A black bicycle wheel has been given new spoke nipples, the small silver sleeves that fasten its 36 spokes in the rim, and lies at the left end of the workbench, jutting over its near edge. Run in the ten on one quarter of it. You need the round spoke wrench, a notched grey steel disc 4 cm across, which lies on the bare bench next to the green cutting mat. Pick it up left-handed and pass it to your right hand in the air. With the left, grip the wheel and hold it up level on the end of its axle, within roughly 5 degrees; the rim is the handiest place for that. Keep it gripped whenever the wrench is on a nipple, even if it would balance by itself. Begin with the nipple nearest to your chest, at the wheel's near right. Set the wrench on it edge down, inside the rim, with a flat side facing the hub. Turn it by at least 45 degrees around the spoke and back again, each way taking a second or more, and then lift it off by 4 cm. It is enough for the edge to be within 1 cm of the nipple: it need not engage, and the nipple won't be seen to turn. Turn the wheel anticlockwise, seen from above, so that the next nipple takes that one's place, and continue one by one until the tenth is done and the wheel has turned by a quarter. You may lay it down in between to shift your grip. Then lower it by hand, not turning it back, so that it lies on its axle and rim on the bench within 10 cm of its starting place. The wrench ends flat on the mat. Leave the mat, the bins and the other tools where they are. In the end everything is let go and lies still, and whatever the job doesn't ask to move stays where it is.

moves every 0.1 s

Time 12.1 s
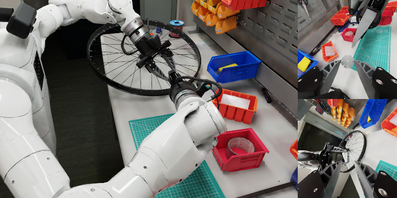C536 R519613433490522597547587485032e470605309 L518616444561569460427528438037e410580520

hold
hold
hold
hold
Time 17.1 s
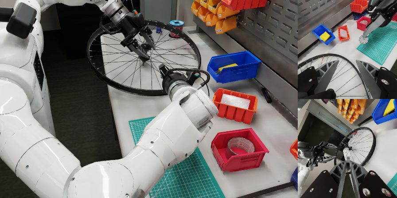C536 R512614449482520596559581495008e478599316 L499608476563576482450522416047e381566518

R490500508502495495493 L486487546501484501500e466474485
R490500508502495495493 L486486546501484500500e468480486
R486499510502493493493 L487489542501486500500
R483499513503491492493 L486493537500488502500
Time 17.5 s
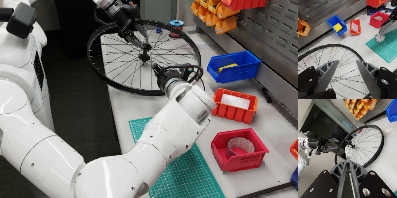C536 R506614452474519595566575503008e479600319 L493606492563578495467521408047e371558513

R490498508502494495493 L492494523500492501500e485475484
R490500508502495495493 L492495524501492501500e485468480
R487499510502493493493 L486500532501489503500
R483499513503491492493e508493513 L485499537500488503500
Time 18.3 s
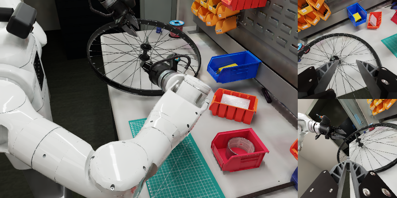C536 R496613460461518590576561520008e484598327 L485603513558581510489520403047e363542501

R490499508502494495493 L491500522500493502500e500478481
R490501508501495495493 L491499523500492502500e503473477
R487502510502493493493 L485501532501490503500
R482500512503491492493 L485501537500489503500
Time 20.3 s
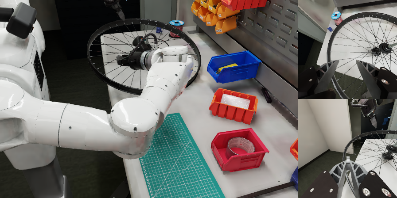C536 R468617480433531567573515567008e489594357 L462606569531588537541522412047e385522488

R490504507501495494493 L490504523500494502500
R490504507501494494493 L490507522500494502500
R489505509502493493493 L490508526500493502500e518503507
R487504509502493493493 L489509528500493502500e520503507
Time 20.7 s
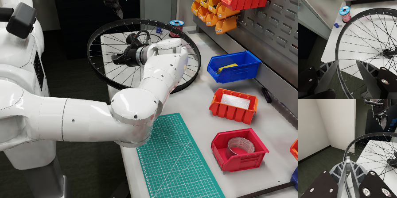C536 R464617483430534563568507573008e489592363 L459608578526588539548523415047e389523490

R491505506501494494493 L490507524500495502500
R495503503500497496493 L494504513
R496503503500498497493 L496507509
R495504503501497497493 L497509509e510502502
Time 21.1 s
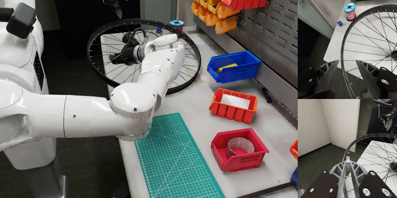C536 R461618485429537559564501576008e489591367 L457610585524588540551524417047e394524493

R494504503501496497493 L496510510e511502502
R496503502500497497493 L495507509500498501500
R498503502500498497493 L497505507
R498503501500498497493 L497506506
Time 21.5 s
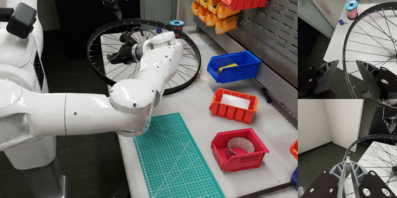C536 R459619487428538558562498579008e488590369 L456612587523589540552524418047e396525494

R497503501500498498493 L497506506
R497502502500498498493 L498506507
R498503501 L498505505
R499502499 L499503502
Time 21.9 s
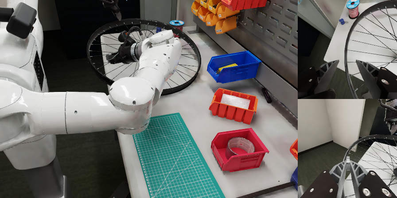C536 R457619487427539556560497580008e488590371 L455614590523589540552524418047e397526495

R500502499 Le505499498
R501502499 Le505499498
R501502499
R501502499
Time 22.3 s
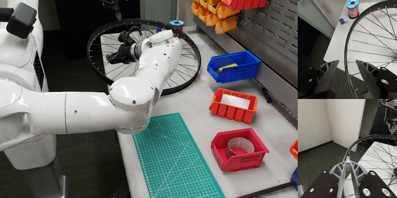C536 R458619487428540556560497580008e488590371 L455614590523589540552524418047e398526495

hold
hold
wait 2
L501509506
L502518513
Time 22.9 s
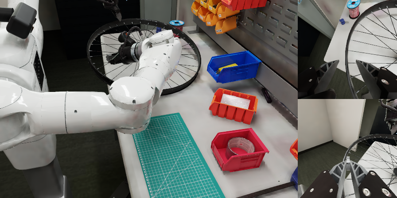C536 R458620487428540556560497580008e488590371 L455616592523589540552524418047e399528496

L504527514500500500490
L506530514500500500490
L506526510499500500489
L505520507500500500494
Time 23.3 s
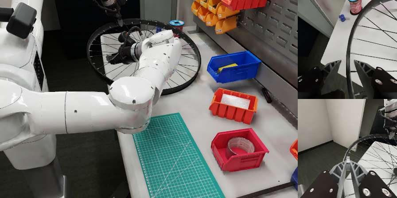C536 R458620487428540556560497580008e488590371 L456626597523589541552524418034e402533502

L505511504500501500495
L503507502
L502503501500500500469
L502502499500500500470
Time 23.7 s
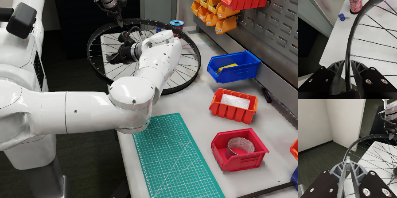C536 R458620487428540556560497580008e488590371 L457629598523589540552524418014e403535504

L501501499500500500484
L499500500500500500490
L500500500500500500490
L500500500500500500490
L499503502499500499490
L498507503498500498490
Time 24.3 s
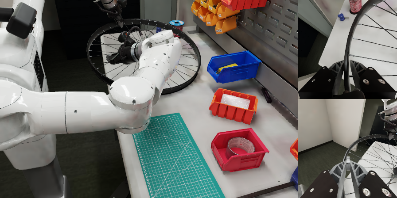C536 R458620487428540556560497580008e488590371 L458630598524589540552523418011e402536505

L496515506494500496490
L494521507492500495490
L495516506495499497490
L497514504496500497490
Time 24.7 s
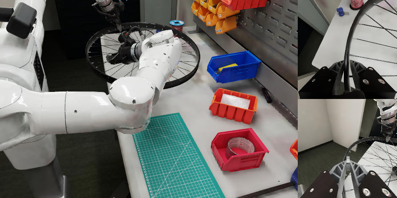C536 R458620487428540556560497580008e488590371 L455636600529590533553513416011e401542509

L499512504495501496490
L498514504495500497490
L499511503496500498490
L500509501496500498490
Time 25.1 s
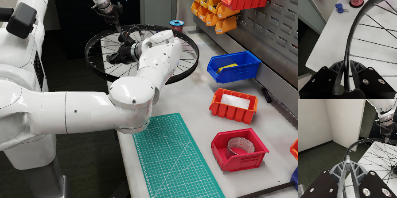C536 R458620487428540556560497580008e488590371 L455641602532591527553506416011e401548513

L500508501497500498490
L500507501497500498490
L500507501497500498490
L500507501497500498491
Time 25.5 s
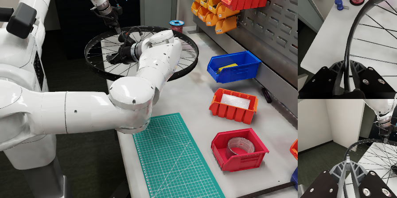C536 R458620487428540556560497580008e488590371 L454644602534591524554502416011e401551514

L501504500
hold
hold
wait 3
R493513502500501499493
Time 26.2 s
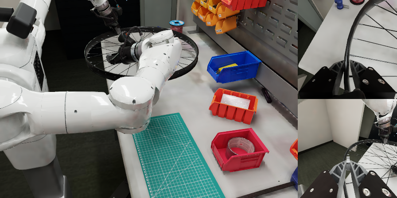C536 R457620488428540556560496580008e488590371 L454645603535591523554501416011e401553515

R487527504500502499493
R488524501
R495518500
R500517500
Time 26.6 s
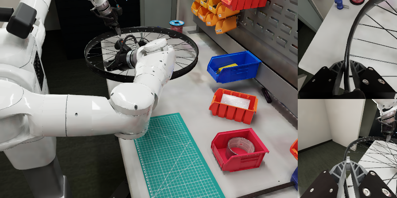C536 R454629488429541557561496579008e488593370 L454645603535591523554501416011e401553515

R500516500
R500510500
R499504501497500496493
R498501501494500492493
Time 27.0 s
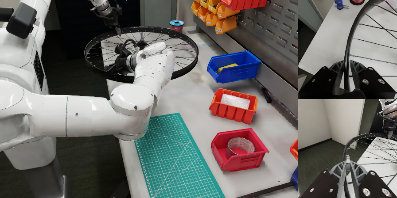C536 R454632489431545556561496579008e487593371 L454645603535591523554501416011e401553515

R496498502492500488493
R497499502491500486493
R496498502491499485493
R496498502491500485493e496477515
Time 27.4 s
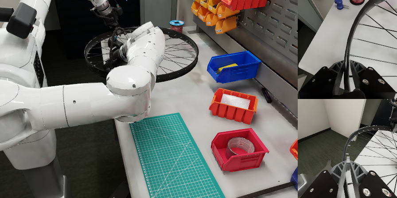C536 R453632489440562550561495579008e487584375 L454645603535591523554501416011e401553515

R496499502491500485493e494478516
R496499503491499486493
R496499502491499486493
R498500502491500485493
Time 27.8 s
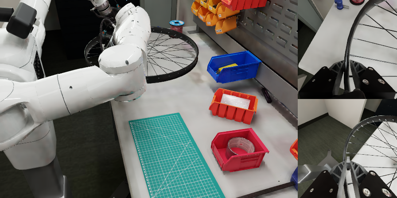C536 R451632490456581539559493581008e483573384 L454645603535591523554500416011e401553515

R499501502490500485493
R499501502490500485493
R499501502491501485493
R499501502491501485493
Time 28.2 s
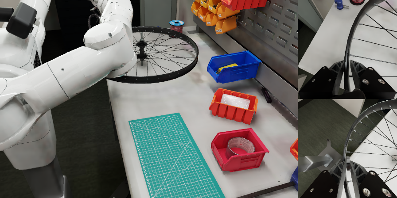C536 R450633491475593527557492582008e475563393 L454645603535591523554500416011e401553515

R499501502491500487493
R499501502492500488493
R502500501499501497493
R503498500505500506493
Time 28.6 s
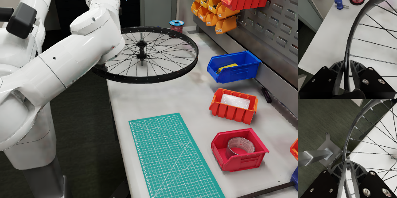C536 R449633491486597520556491582008e468559399 L454645602535591523554500416011e401553515

R504498498508500512493
R501499498509500515493
R501499497509500515493
R502499497509501515493
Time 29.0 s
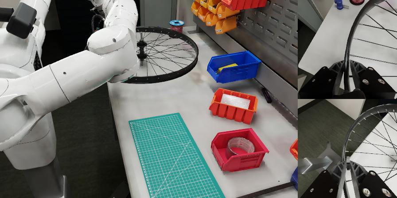C536 R451632491468589531558492581008e478566390 L454645602535591523554500416011e401553515

R501499497510500515493
R502500498510500515493
R502500498509500515493
R503500498509501515493
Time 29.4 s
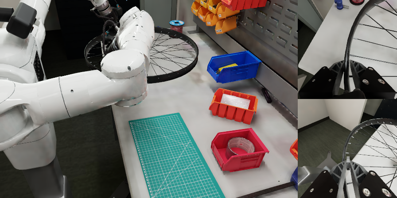C536 R452632490450576543559493581008e485577381 L454645602535591523554500416011e401553515

R504500498510501515493
R503500497510501515493
R503500497509501515493
R503501498509500515493
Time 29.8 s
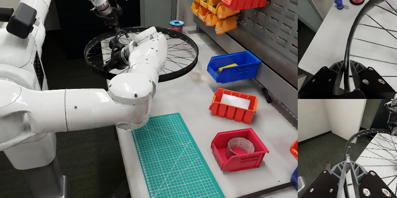C536 R453632489435554553560495580008e487589373 L454645602535591523554500416011e401553515

R504502498509500513493
R505502499508501512493e497530492
R503491499504501507493e498516495
R502481500501501503493
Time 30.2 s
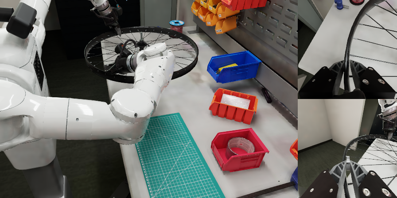C536 R454630488429541557561497579008e487597371 L454645602535591523554500416011e401552515

R501471501 L493500496500497500491
R501472500 L488500493500494500491
R500475500 L487500492500494500491
R500484500 L492500495500497500491
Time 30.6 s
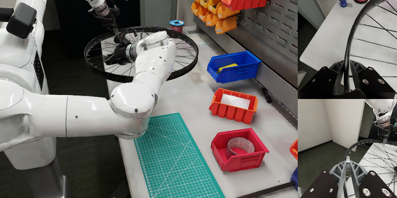C536 R454620489429541557561496579008e487594371 L451645600534591525559500419011e397548513

R501493500 L492499494500496500491
L490499493500495500491
L490500493500496500491
L492500495500496500491
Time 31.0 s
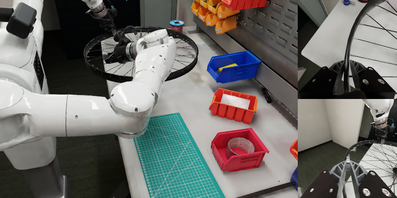C536 R454619489429541557561496579008e488593371 L447645598532591527564500423010e394545511

L493499496500497500491
L493499496500497500491
L493500496500497500491
L493500496501497501491
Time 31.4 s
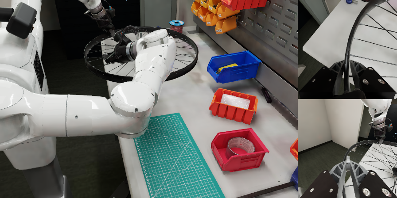C536 R454619489429541557561496579008e488593371 L445645596531591528567500426010e393543510

L495499498
L497499499
L498500500
hold
